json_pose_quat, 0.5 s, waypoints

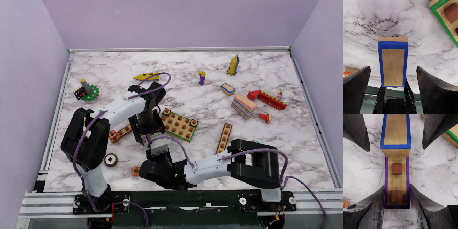R 175 104 25, 81 31 -50, 36 -93 0, 31. L 233 127 52, -2 0 -100, 36 -93 -1, 65. Camera -166 52 944, 50 -1 -87, -1 -100 0
{"right": {"position": [0.175, 0.104, 0.025], "rotation": [0.091, -0.852, -0.157, -0.491], "gripper": 0.031}, "left": {"position": [0.233, 0.127, 0.052], "rotation": [0.004, -0.983, -0.185, 0.009], "gripper": 0.065}}

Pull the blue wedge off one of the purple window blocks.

{"right": {"gripper": 0.000}, "left": {"position": [0.232, 0.124, 0.046], "rotation": [-0.007, -0.984, -0.176, 0.009]}}
